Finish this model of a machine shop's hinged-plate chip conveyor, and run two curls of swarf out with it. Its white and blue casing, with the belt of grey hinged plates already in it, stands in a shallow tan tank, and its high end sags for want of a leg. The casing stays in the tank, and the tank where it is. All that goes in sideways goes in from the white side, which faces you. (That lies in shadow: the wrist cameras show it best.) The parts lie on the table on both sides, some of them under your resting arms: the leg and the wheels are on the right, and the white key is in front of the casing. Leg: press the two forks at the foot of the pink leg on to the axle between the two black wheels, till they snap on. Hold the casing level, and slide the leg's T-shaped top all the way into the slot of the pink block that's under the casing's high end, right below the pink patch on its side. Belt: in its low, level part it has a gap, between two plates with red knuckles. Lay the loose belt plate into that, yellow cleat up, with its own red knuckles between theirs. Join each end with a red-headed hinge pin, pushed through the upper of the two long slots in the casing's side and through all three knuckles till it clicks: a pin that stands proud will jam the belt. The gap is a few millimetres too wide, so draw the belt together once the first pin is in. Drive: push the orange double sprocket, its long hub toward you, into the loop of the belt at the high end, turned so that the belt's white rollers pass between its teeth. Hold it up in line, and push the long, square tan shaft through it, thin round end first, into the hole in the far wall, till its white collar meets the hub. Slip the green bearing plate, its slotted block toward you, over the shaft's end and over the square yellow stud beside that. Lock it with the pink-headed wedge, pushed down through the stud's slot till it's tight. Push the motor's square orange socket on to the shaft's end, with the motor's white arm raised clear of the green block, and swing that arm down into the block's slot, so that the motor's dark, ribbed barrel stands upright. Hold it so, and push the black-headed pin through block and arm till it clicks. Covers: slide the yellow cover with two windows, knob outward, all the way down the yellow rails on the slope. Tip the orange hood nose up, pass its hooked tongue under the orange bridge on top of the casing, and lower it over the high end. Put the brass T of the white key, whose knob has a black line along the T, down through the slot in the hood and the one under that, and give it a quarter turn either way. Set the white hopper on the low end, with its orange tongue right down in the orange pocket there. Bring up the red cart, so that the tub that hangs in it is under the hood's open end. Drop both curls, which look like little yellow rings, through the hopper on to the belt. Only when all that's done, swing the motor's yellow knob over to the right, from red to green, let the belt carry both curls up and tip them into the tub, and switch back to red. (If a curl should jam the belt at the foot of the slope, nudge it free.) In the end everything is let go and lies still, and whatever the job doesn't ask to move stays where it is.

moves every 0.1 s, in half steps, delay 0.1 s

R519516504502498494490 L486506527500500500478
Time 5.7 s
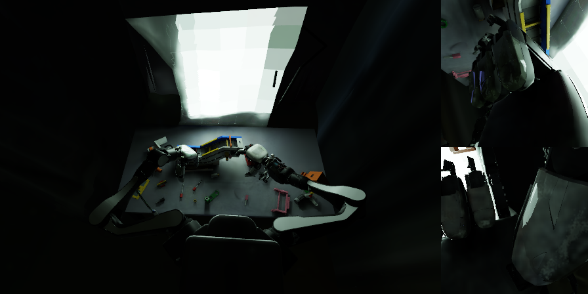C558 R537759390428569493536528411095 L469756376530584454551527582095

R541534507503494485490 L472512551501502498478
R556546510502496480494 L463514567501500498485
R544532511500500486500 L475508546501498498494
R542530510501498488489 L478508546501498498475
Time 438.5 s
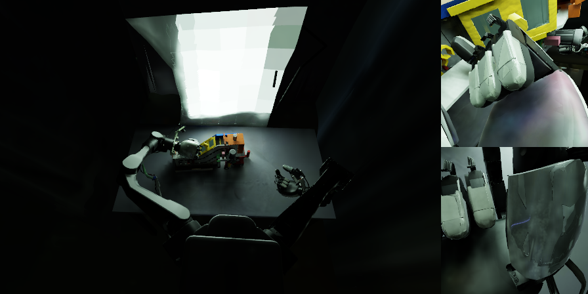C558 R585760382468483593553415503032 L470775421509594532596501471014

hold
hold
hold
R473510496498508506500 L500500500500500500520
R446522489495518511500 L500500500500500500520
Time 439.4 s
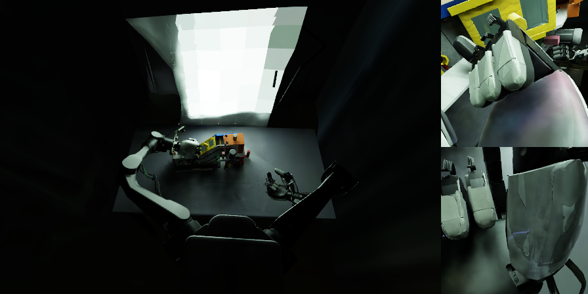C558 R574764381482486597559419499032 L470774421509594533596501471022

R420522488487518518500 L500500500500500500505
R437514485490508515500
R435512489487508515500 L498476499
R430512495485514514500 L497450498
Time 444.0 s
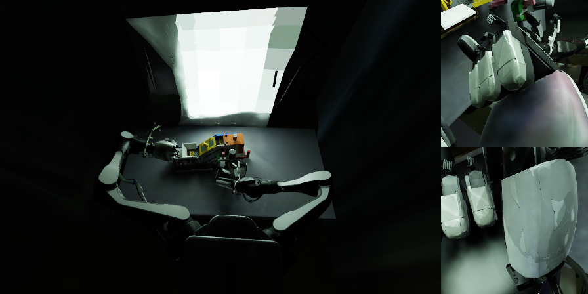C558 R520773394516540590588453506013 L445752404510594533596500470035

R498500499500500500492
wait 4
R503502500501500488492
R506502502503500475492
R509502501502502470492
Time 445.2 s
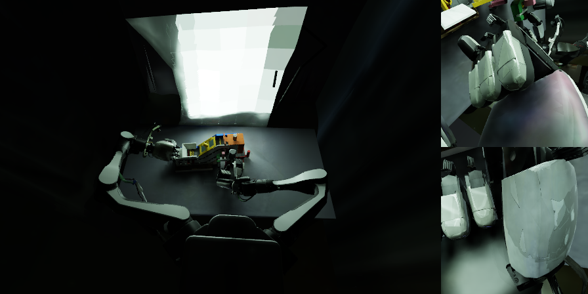C558 R523773394528531591569428503013 L445752404510594533596500470035

R506498502503502468492
R506498502503502468492
R507498500503502468492
R506498502503502468492
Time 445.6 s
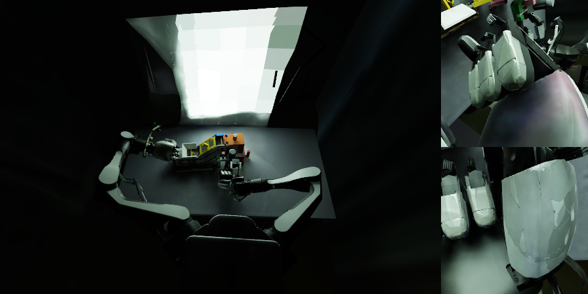C558 R525773394535522591552414501013 L445752404510594533596500470035

R507498500503502468492
R507498500503502468492
R507498500503502468492
R502498501502502480492
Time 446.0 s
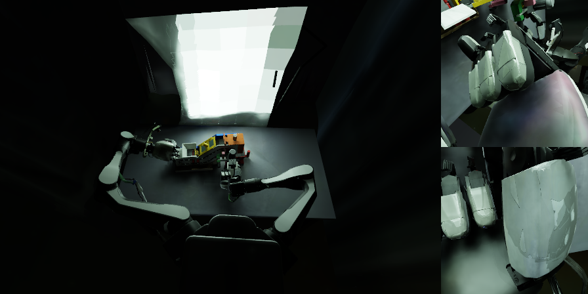C558 R527773394540512591532405499013 L445752404510594533596500470035

R499500502500502493492
hold
hold
hold
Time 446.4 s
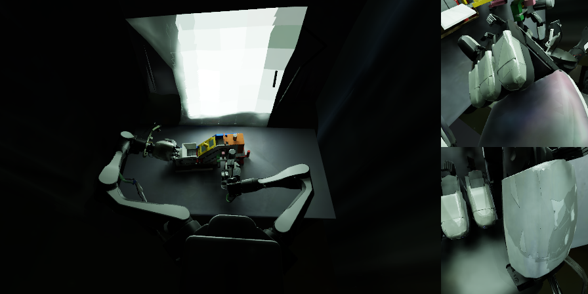C558 R527772394541510591528404498013 L445752404510594533596500470035

hold
hold
hold
hold
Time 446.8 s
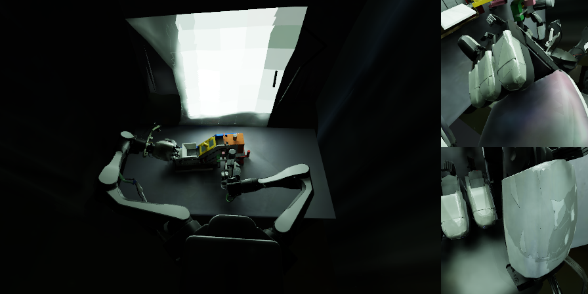C558 R527772394541510591528404498013 L445752404510594533596500470035

hold
hold
hold
hold
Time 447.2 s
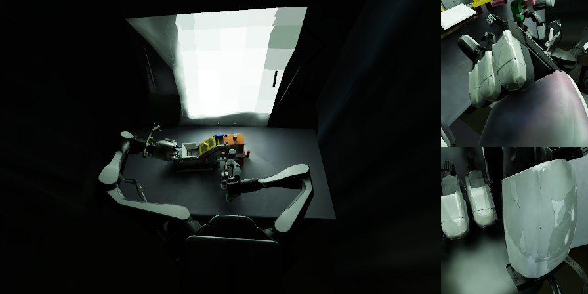C558 R527773394541510591528404498013 L445752404510594533596500470035

hold
hold
hold
hold
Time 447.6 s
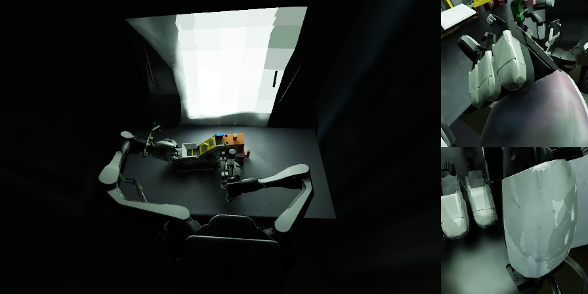C558 R527773395541510591528404498013 L445752404510594533596500470035

hold
hold
hold
hold
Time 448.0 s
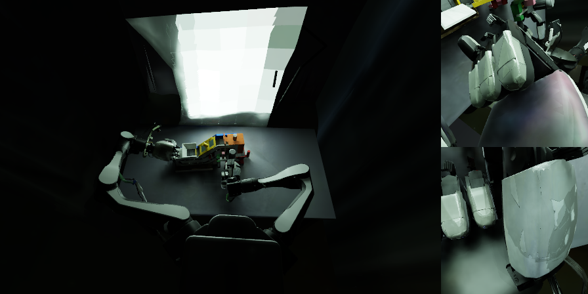C558 R527773395541510591528404498013 L445752404510594533596500470035

hold
hold
hold
hold
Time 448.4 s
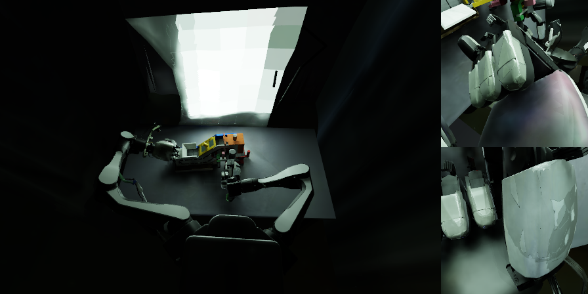C558 R527773395541510591528404498013 L445752404510594533596500470035

hold
hold
hold
hold
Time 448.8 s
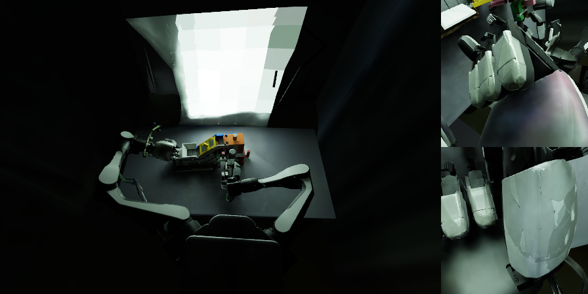C558 R527773395541510591528404498013 L445752404510594533596500470035

hold
hold
hold
hold
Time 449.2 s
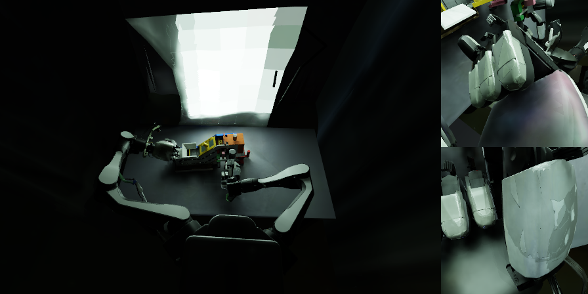C558 R527773395541510591528404498013 L445752404510594533596500470035

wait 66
R496500499498498513492
R491502499498498528492
R490502500498498535492
R492502501498498535492
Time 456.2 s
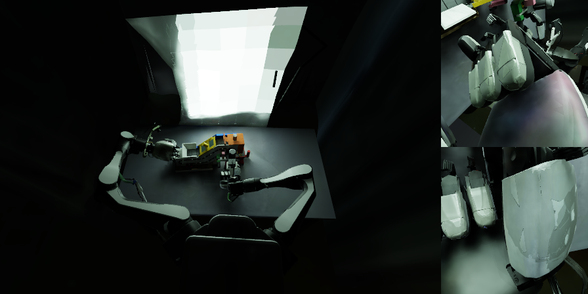C558 R526773394539517590542409500013 L445752404510594533596500470035

R493502500498498535492
R491500499498498535492
R491500499498496535492
R493500500498496535492
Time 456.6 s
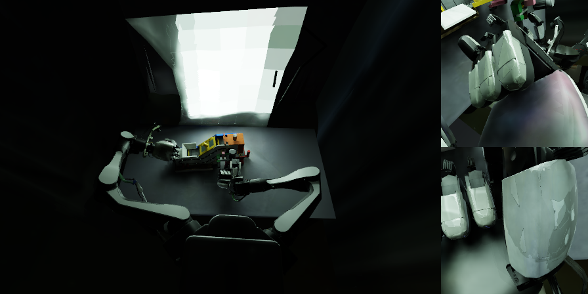C558 R523773394533528590562422501013 L445752404510594533596500470035

R493500500498498535492
R493500500498498535492
R493498500497496532492
R494498498497496532492
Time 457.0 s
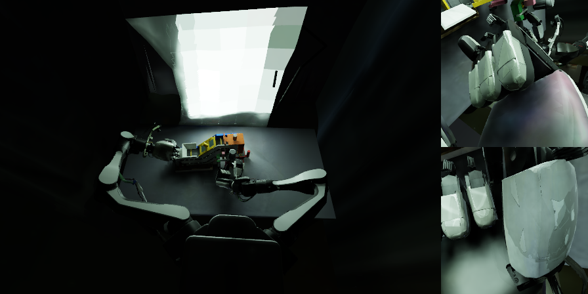C558 R521773394524536590579439504013 L445752404510594533596500470035

R492498497498498535492
R492498497497496532492
R497502498499496516492
hold
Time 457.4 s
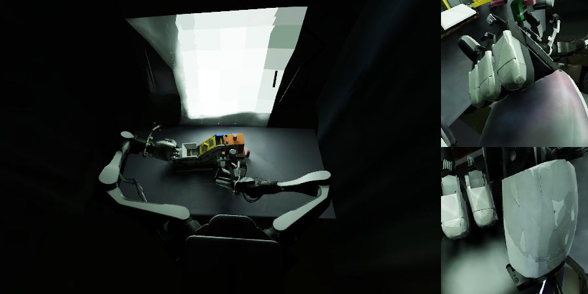C558 R520773394515541590590456505013 L445752404510594533596500470035

hold
hold
R498500499499498502525
R498500499499498502525
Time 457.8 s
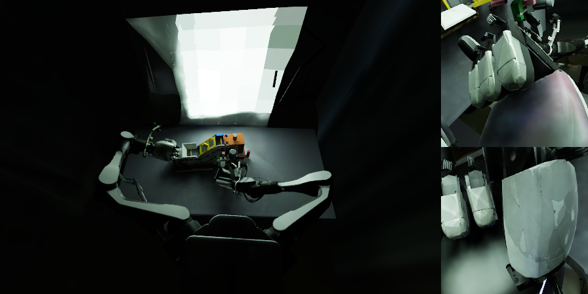C558 R520773394514541590590457506014 L445752404510594533596500470035

R498500499500500500517
R503500502501502498511
R503500502500502500508
R502500501500500500506
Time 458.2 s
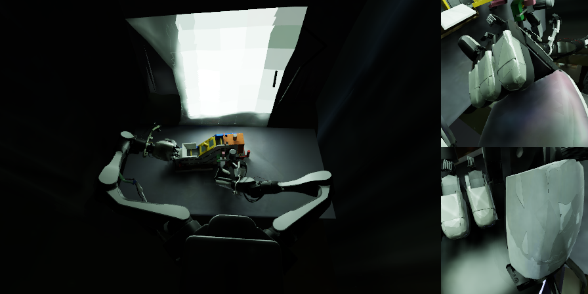C558 R519773394513541590590457506026 L445752404510594533596500470035

R500500500500500500505
R502500501500500500505
R502500501500500500505
R502500501500500500505
hold
R498488474
R495474448
R509468435500500500509
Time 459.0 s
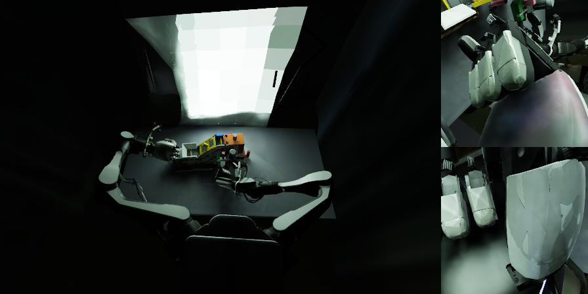C558 R520771391515541590590456505027 L445752404510594533596500470035

R520470440499498502509
R532478454498500499508
R538484470500502497513
R534488480501502498512
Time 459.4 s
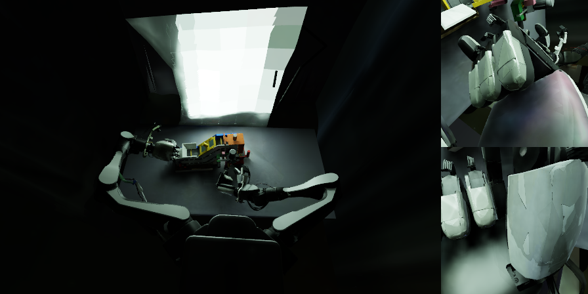C558 R523766382513541590590457506033 L445752404510594533596500470035

R529492483500500500510
R523494484498500499507
R519496487498500499506
R517494490500500500505
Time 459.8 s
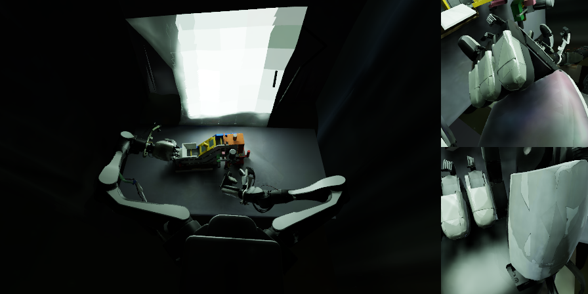C558 R528764379514541590590457506039 L445752404510594533596500470035

R514494490501500498505
R514496490500500497505
R512496489
R507498493
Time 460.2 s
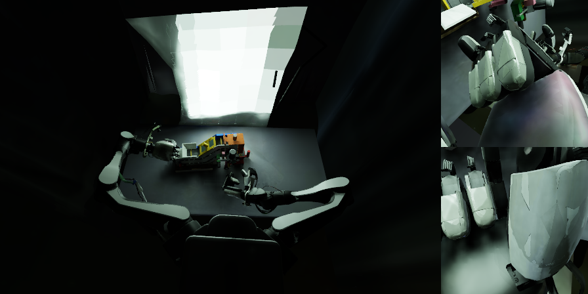C558 R530764378514541590590457506039 L445752404510594533596500470035

R503498495
hold
hold
hold
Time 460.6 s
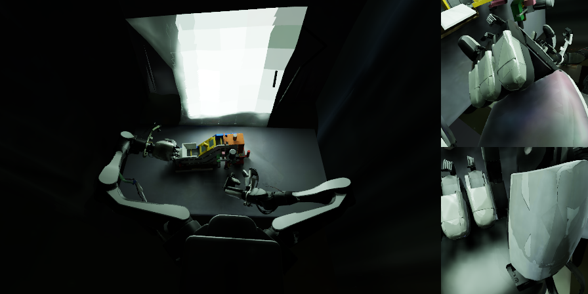C558 R531763378514541590590456506039 L445752404510594533596500470035

hold
hold
hold
hold
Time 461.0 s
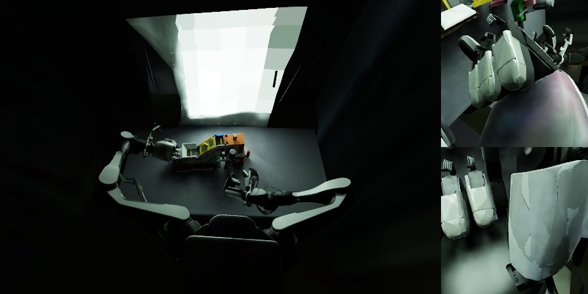C558 R530763377514541590590457506039 L445752404510594533596500470035

hold
hold
hold
hold
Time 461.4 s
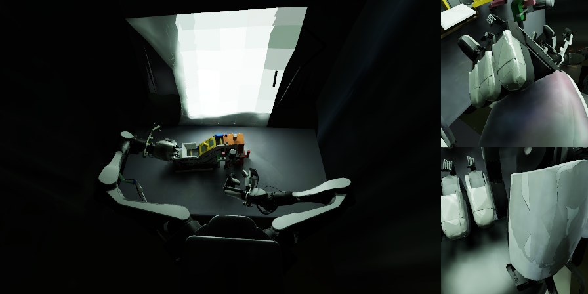C558 R530763377514541590590457506039 L445752404510594533596500470035

hold
hold
hold
hold
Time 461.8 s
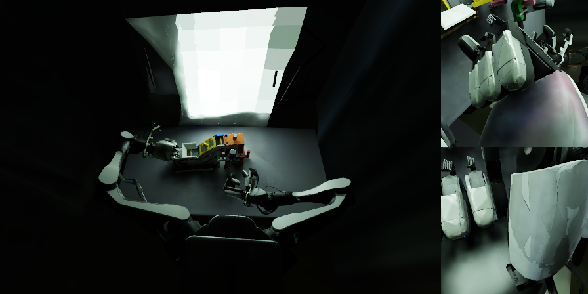C558 R530763377514541590590457506039 L445752404510594533596500470035

done
